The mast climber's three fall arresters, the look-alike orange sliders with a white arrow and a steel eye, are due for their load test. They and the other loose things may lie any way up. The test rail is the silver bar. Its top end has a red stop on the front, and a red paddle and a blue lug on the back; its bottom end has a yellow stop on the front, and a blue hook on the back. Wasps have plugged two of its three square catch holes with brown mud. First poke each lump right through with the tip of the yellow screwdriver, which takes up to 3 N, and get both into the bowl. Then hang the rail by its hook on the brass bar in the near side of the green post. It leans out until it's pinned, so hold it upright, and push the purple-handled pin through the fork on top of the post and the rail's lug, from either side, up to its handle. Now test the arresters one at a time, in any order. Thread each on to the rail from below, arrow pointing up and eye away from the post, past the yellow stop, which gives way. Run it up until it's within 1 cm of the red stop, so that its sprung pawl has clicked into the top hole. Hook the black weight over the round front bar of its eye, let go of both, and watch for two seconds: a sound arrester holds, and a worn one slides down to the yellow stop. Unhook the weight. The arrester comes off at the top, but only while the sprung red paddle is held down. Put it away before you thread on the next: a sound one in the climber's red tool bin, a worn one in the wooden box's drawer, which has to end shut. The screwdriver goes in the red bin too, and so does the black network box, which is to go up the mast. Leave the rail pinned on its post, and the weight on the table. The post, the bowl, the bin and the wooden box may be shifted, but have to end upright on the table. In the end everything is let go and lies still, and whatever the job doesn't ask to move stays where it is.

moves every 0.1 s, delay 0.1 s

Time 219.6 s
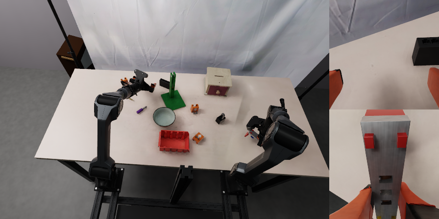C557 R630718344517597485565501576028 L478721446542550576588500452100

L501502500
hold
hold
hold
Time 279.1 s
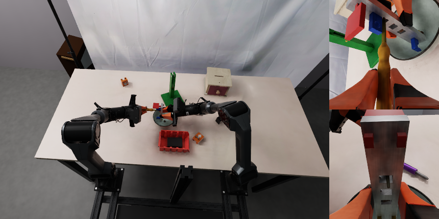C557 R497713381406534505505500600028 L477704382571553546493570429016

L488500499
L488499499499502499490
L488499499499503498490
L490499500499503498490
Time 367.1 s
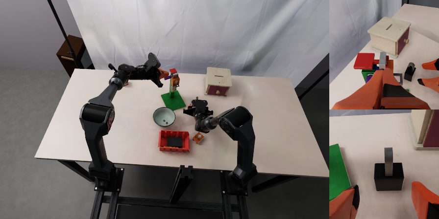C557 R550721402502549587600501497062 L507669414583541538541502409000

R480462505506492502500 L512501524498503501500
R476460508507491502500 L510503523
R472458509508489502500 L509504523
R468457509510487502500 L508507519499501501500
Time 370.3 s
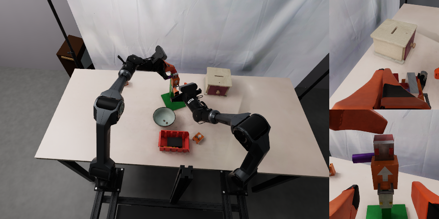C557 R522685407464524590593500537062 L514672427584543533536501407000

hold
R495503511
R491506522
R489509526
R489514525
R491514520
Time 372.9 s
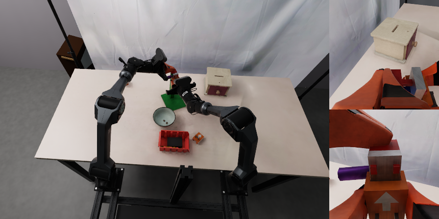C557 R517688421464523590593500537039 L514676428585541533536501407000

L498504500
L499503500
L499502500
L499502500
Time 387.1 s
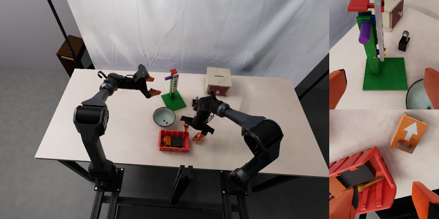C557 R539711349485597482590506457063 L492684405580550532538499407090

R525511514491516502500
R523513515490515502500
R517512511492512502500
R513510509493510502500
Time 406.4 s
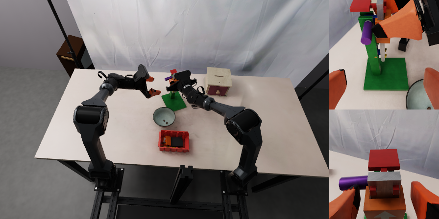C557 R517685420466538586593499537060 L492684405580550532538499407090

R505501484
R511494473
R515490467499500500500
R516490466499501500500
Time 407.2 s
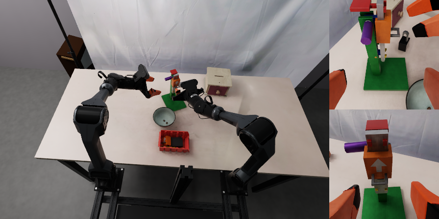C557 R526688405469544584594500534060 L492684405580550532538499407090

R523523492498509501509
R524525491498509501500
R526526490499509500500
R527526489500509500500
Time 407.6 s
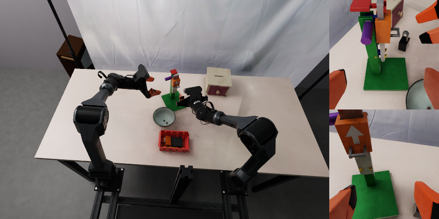C557 R534696401477548585597501525068 L492684405580550532538499407090

R525525489500509500500
R524529492500510500500
R523534496499511500500
R519532498499509500500
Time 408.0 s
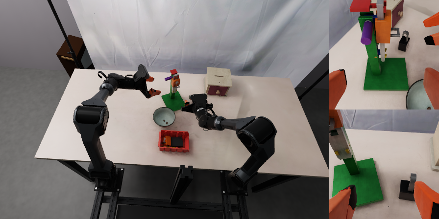C557 R542705397487549586599502514068 L492684405580550532538499407090

R515529502500509499500
R512526504501508499500
R510524505501507499500
R510520504500507499500
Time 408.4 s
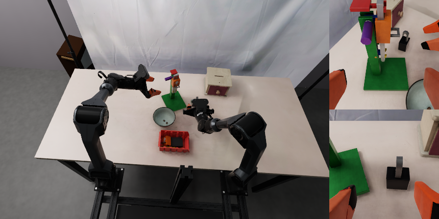C557 R547714397495550586600501505068 L492684405580550532538499407090

R508517504500505499500
R506512503501504500500
R504509504502504500500
R504507504502504500500
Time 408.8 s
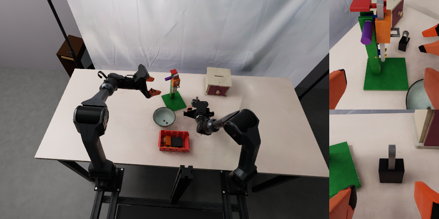C557 R550720397500551586600501500068 L492684405580550532538499407090

R504508503501503499500
R504508503501503500500
R504508504501503500500
R503506504502503500500
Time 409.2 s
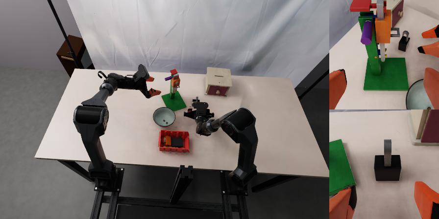C557 R551722397502551586600500497068 L492684405580550532538499407090

R502503503502502500500
R502501503
R501500503
R501500502
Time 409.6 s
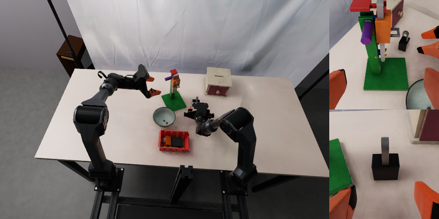C557 R551723397503551586600500496068 L492684405580550532538499407090

R501500502
R500500502
hold
hold
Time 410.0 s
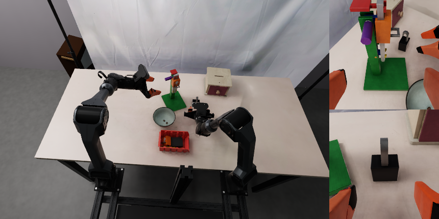C557 R552723398504550586600500496068 L492684405580550532538499407090

hold
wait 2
R500506513
R501511523
R502511522
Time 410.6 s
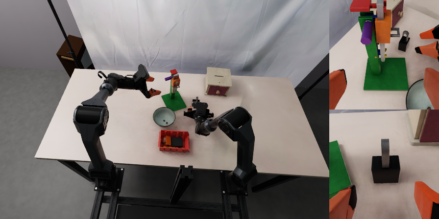C557 R551724400504550587600500495069 L492684405580550532538499407090

R501511520
R500511518
R500511517
R500509510
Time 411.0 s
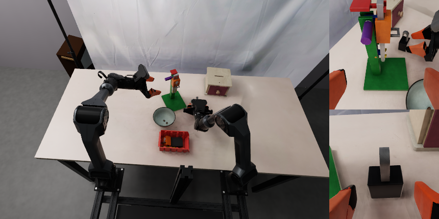C557 R552727407505548587600500494069 L492684405580550532538499407090

R500508508
R500508508
R500508508
R501507507
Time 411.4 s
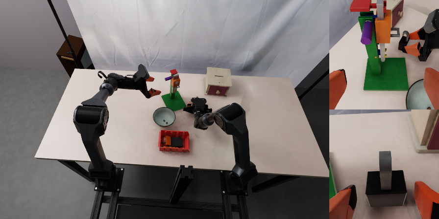C557 R552729411505548587600500494069 L492684405580550532538499407090

R501507506
R500507507
R500506505
R500505504
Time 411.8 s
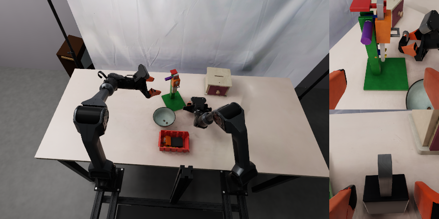C557 R552731413505548587600500494069 L492684405580550532538499407090

R501505503
R500505501
R500504500
R500503500
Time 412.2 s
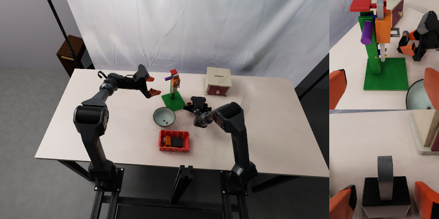C557 R552731414505549587600500494069 L492684405580550532538499407090

R500503500
R500503500498499500460
R500502499498500500460
R500501500499500500460
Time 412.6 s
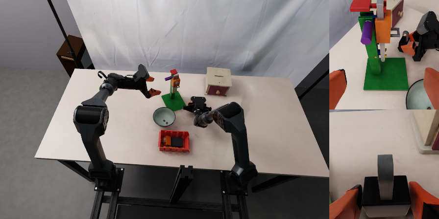C557 R552732414505549587600500495049 L492684405580550532538499407090

R500501500499500500460
R500501500499500500460
R500501499499500500460
hold
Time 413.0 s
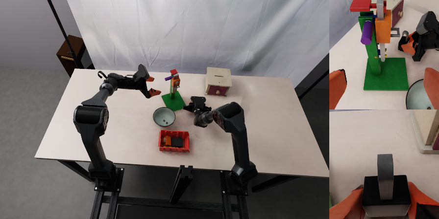C557 R552732414504550587600500495044 L492684405580550532538499407090

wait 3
R500486499
R500471499
R491459498501497500490
R484448499505494500490
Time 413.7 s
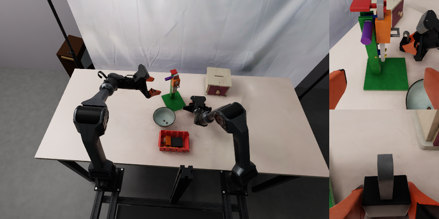C557 R552732412504556583600500496044 L492684405580550532538499407090

R468438499508488501490
R456434496510483502490
R448436489509479502490
R447437485509477501490
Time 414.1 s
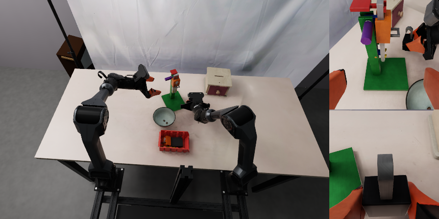C557 R543720409492558581600502509044 L492684405580550532538499407090

R453441485510479501490
R459444487510482500490
R471454499510488501490
R481461509510494501490
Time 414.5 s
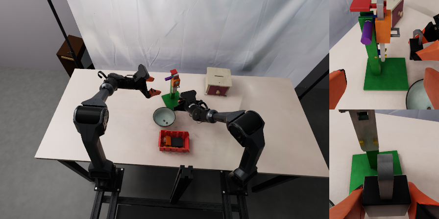C557 R528710401473559576595502532044 L492684405580550532538499407090

R487465516511497503490
R489466518511499503490
R492469516510500503490
R494472517509501503490
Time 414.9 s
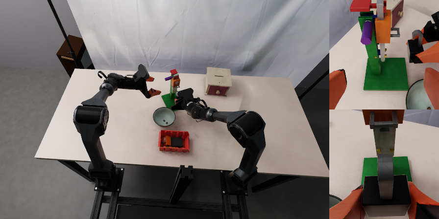C557 R524707402468558575592501538044 L492684405580550532538499407090

R495474518509502503490
R496474519509502503490
R497474518509502503490
R498473516509502503490
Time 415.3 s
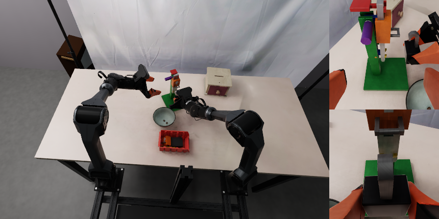C557 R522707404468558575592501539044 L492684405580550532538499407090

R499473514509502503490
R499473513510502503490
R500473513510503503490
R500473513510503504490
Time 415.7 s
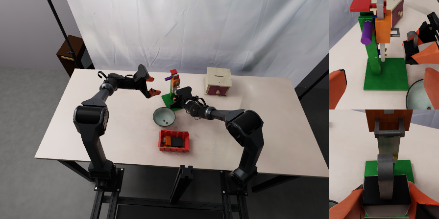C557 R522707404468558575592501539044 L492684405580550532538499407090

R499475512509502503490
R500479509507502503490
R500485505505501502490
R500492502
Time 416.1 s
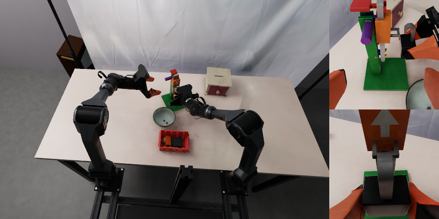C557 R522702407468552579593500538044 L492684405580550532538499407090

R500497501
hold
hold
hold
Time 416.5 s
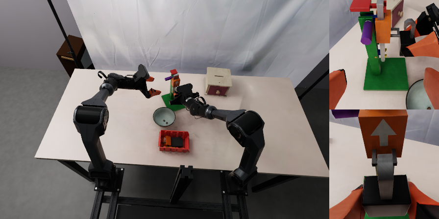C557 R522701408468551580593500537044 L492684405580550532538499407090

R499501502
R498502504
R497502506
R496505507
R496507508
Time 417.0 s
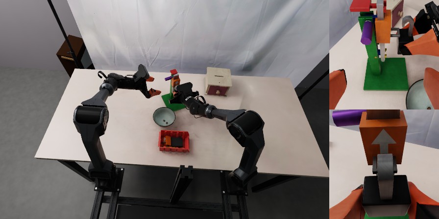C557 R521699409467549581593500537044 L492684405580550532538499407090

R496509508
R497509506497500498490
R498509504497500499490
R498510501497500499490
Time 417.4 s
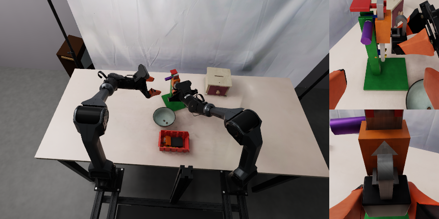C557 R520699412468548581593500537044 L492684405580550532538499407090

R499510500497499499490
R499512499497499499490
R499514498497499499490
R499516498497499499490
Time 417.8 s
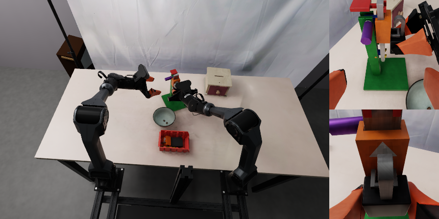C557 R520699413468549581593500537044 L492684405580550532538499407090

R499517498497500499490
R500516498
R501514499
R500511499
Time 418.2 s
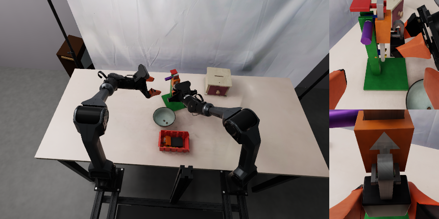C557 R520702413468550581593501537044 L492684405580550532538499407090

R500510498
R501509498
R501509498
R500509498
R500508498
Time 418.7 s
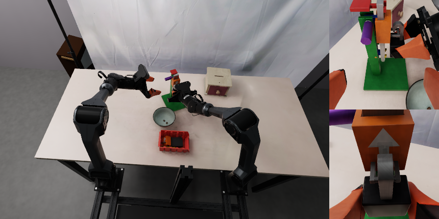C557 R520702413468550580593501537044 L492684405580550532538499407090

R500506498
R500503499
hold
hold
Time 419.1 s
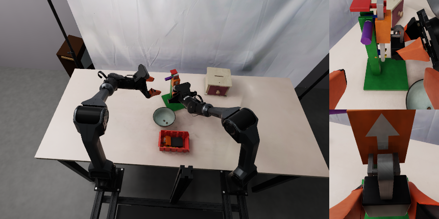C557 R520704412468551580593500537044 L492684405580550532538499407090

hold
R499501499
R499503499
R499504499
R500504499
R500503500
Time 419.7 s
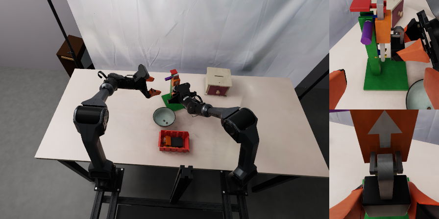C557 R520705412468551580593500537044 L492684405580550532538499407090

hold
hold
hold
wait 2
R500500500500500500528
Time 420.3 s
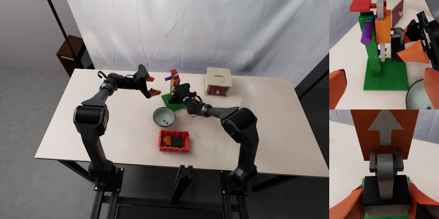C557 R520705412468551580593500537044 L492684405580550532538499407090

R500500500500500500528
R500501500499500500523
R500509496496499499505
R501513494495499498500
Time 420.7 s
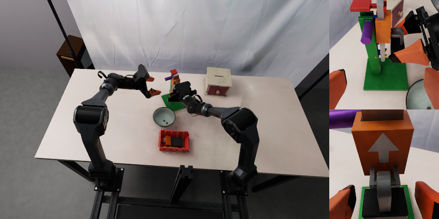C557 R520702414468547583593500536071 L492684405580550532538499407090

R501513494495499498500
R501511495496499499500
R504506491497499499500
R506501487
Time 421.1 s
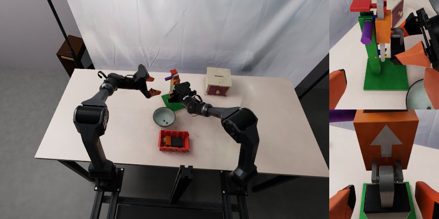C557 R520703413468549581593500537071 L492684405580550532538499407090

R506496487
R504492489
R503493490
R502495491
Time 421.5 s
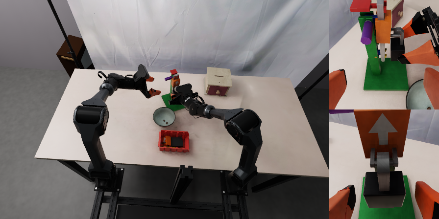C557 R521703409468550580593500537071 L492684405580550532538499407090

R502495491
R503494491
R503495492
R501496495
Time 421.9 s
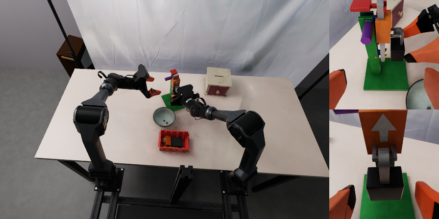C557 R522701406468551580593501537071 L492684405580550532538499407090

R500498497
R500498498
R500499498
R500498498
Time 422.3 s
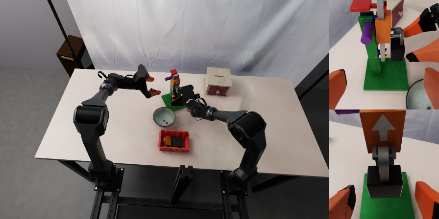C557 R523701406468551580593500537071 L492684405580550532538499407090

R499499499
hold
hold
hold
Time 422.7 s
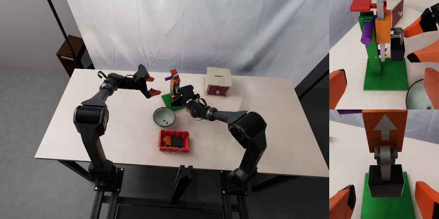C557 R522701405467551580593500538071 L492684405580550532538499407090

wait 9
R498504506500500500494
R496508512501500500494
R494511516
R494512517
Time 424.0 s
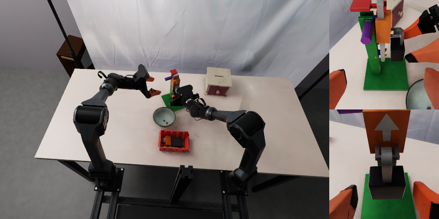C557 R521702406467550580593500538066 L492684405580550532538499407090

R496510515
R498508513
R499505511
R500504509
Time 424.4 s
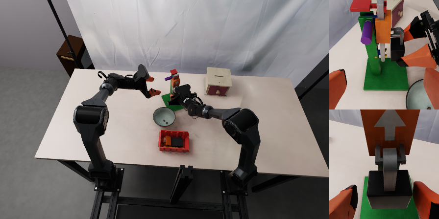C557 R520705410467550580593500538066 L492684405580550532538499407090

R500502507
R501502505
R501502504
R502502504
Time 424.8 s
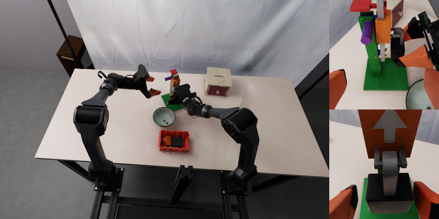C557 R519705411467550580593500538066 L492684405580550532538499407090

R502502504
R501502503
R501501502501501500460
R500500501501500500460
R500500500500500500460
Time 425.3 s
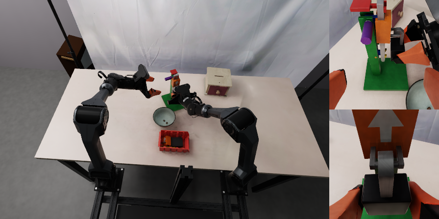C557 R520706412468550580593500537047 L492684405580550532538499407090

R500500500500500500460
R500500500500500500460
R500500500500500500460
R500496500
